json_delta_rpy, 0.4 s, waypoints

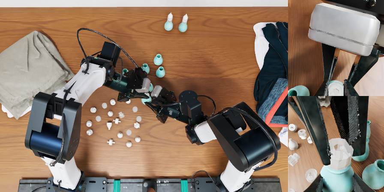R 303 9 68, 45 81 -36, 87 -49 -2, 27. L 306 16 119, -16 -81 -57, -98 18 3, 18. Camera 24 30 908, 33 -1 -94, 0 -100 1

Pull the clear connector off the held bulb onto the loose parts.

{"right": {"position": {"x": -1.6, "y": -8.3, "z": -23.7}, "rotation": {"roll": -4.0, "pitch": 2.1, "yaw": -0.9}, "grip": 0.17}, "left": {"position": {"x": 8.4, "y": 5.9, "z": 43.6}, "rotation": {"roll": 2.7, "pitch": -3.8, "yaw": -0.4}, "grip": 0.05}}
